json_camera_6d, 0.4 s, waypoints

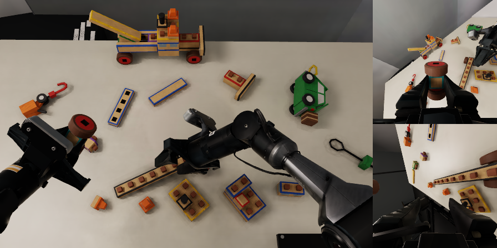R -35 95 739, -73 39 56, 68 36 64, 64. L -220 27 622, 31 -45 84, 77 63 6, 31. Camera 865, 1 -43 -90
{"right": {"position": [-0.035, 0.095, 0.739], "rotation": [-0.048, -0.847, 0.530, 0.681, 0.360, 0.638], "gripper": 0.064}, "left": {"position": [-0.220, 0.027, 0.622], "rotation": [0.552, -0.632, -0.544, 0.775, 0.630, 0.055], "gripper": 0.031}}

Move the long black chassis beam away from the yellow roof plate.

{"right": {"position": [-0.063, 0.105, 0.761], "rotation": [-0.554, -0.830, 0.065, 0.529, -0.291, 0.797], "gripper": 0.064}, "left": {"position": [-0.222, 0.025, 0.627], "rotation": [0.543, -0.649, -0.534, 0.786, 0.616, 0.051], "gripper": 0.018}}
